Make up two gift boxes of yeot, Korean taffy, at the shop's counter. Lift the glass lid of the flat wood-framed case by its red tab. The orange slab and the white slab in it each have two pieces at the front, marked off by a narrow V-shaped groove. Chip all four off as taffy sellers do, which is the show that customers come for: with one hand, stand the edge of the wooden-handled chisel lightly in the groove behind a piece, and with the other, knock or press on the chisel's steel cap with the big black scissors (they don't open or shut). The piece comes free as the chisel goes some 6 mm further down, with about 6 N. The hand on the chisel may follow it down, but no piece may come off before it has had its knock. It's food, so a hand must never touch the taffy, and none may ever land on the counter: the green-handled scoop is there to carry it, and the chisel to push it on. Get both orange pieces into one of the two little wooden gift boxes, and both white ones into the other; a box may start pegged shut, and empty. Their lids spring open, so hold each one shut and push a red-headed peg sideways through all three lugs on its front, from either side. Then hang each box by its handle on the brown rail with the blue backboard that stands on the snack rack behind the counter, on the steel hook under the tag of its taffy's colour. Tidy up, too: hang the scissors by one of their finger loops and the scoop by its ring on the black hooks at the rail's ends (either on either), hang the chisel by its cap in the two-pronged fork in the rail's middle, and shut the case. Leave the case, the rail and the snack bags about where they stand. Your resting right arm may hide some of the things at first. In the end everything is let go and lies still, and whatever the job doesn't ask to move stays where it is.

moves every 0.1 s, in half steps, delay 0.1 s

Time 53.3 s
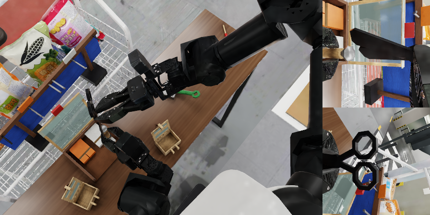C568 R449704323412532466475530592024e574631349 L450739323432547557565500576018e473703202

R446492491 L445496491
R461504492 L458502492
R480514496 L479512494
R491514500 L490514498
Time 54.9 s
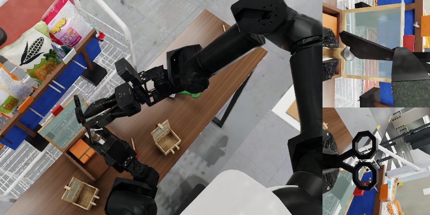C568 R441711321412531466475529592024e564636348 L441741321432546557564500577018e467701200

R509480496 L510502493
R506480495 L512500492
R511484490 L514502489
R511484490 L515504490
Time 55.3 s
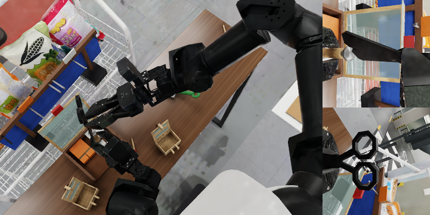C568 R443708319412532466475530592024e566634348 L442741320432546557564500577018e467700199

R503474496 L506492495
R497464504 L500478500
R494470505 L499482503
R496486502 L497490504
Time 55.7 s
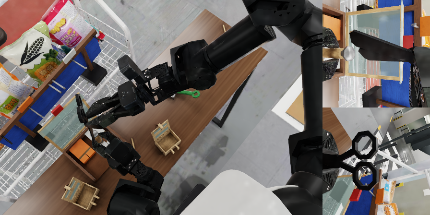C568 R444703319412532466475530592024e569631348 L444739319432547557564500576018e466700198

hold
hold
R477496480504502503490 L477496480501500502490
R457494461509504505490 L455492462
R448496452504500505490 L443500461
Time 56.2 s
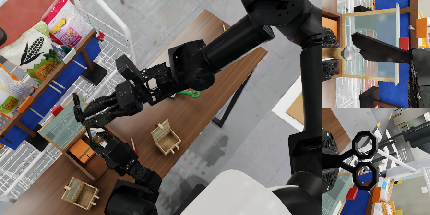C568 R441703318411532468477527593024e567631348 L441737317432546557565500576018e465700197

R450502466 L451508473
R471512490 L473512486
R488514499 L490514494
R497518504 L502514499e513508496
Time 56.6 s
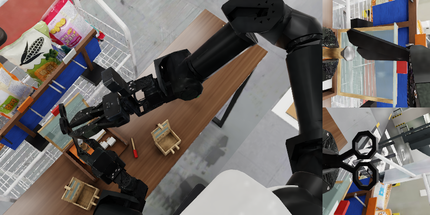C568 R433704312411531468476526593024e558633347 L433738313432545557564501577018e461698191

R497518499 L502510499e513508496
R497524499 L502506499
R500532500 L502504499
R500528500 L502504499
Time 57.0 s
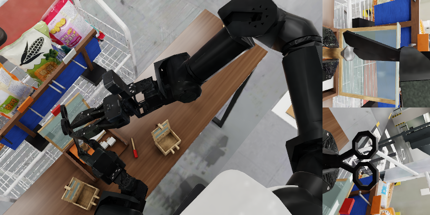C568 R433708312410531469476526594024e557635347 L433739313432546557564500577018e462699190

R500518500 L502506499
R502514499 L504506498
R504514498 L504508498
R505516496 L505508497
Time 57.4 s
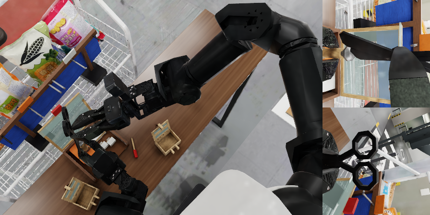C568 R433710312410530468476526593024e556637347 L433740312432546557564501577018e462699190

R506516495 L507510496
R514500491 L514506493
R518484487 L519502489
R524472481 L527498482
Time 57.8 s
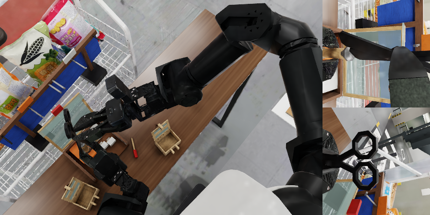C568 R435711311410531469476526594024e557637347 L434741312432546557564501577018e463700189

R526470476 L531498476
R517470485 L520490486
R503464496 L505478497
R470466503 L473476500
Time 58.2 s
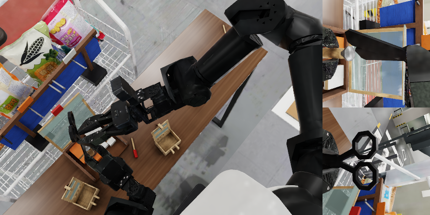C568 R439706307411532468476526593024e561634347 L438740308432546557564501577018e463700187

R445478498 L446480499
R446492491 L443494492
R460502491 L457502490e497498484
R482514495 L480512492e507504488
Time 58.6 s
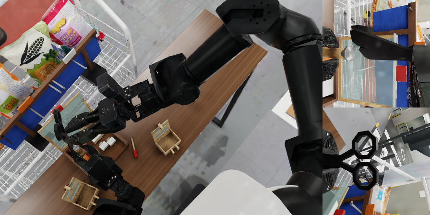C568 R430702307410531468476526594024e556632346 L430737308432546557565500576018e460698185

R492516497 L493518495
R496518502 L502516499
R497516499 L503508501
R498524501 L503504501
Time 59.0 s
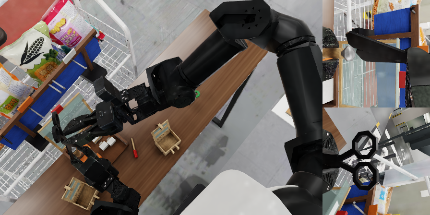C568 R429706307410531469476526594024e553635346 L428739307432546557564501577018e461698184

R497534499 L504504500
R500528500 L504504500
R502518499 L504506498
R504512498 L504504500
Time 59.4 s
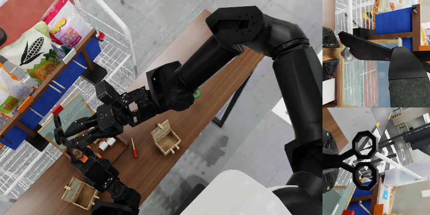C568 R428710307410531468476526593024e551638345 L428740307432546557564501577018e461699184

R503514496 L505506497
R505516496 L505508497
R507516496 L507512496
R511500495 L511508495
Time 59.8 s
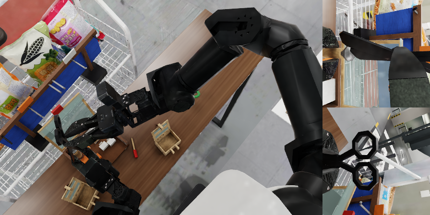C568 R428711306410530468476526593024e551638345 L428741307431545557564501577018e462699184

R514484491 L514504493
R510484493 L513502494
R507480492 L512500492
R512484492 L514500489
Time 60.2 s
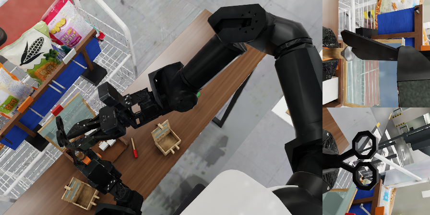C568 R431709305410531468476526593024e553637346 L430741306432546557564500577018e462699183

R510484493 L515500490
R504476498 L507490496
R497466504 L500476500
R495472504 L496480502
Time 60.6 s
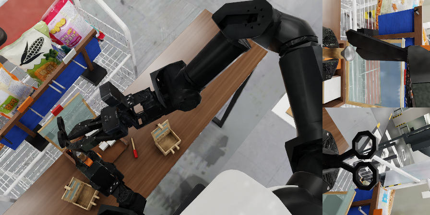C568 R432706304411532468476526593024e555634346 L432740304432546557564501577018e462699182

R496486500 L495488503
hold
Re507506501
Re507506501
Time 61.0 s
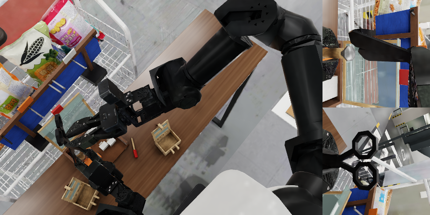C568 R432703304411532468476526594024e556633346 L431738305432546557564500577018e461699182

hold
hold
hold
hold
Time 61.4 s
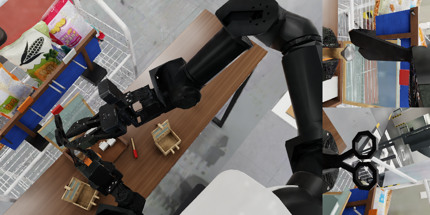C568 R432703304411531468476526593024e556633347 L431738305432546557564500577018e461698182

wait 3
R497488504 L505490496
R495476504 L511478490501502502490
R481468498503502501490 L535474467503510501490
R471472492507504501490 L558480445500518500490
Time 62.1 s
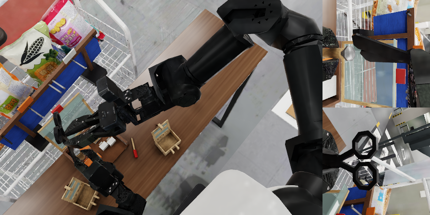C568 R431701305410532469477526594024e556632346 L433735303432545559565500576018e460697179

R457492481509506500490 L581494420497528499490
R447506477511508499490 L591496409499534498490
R443516474512510501490 L575506399499538498490e489432368
R442516477512510501490 L556510397497542499490e483406370
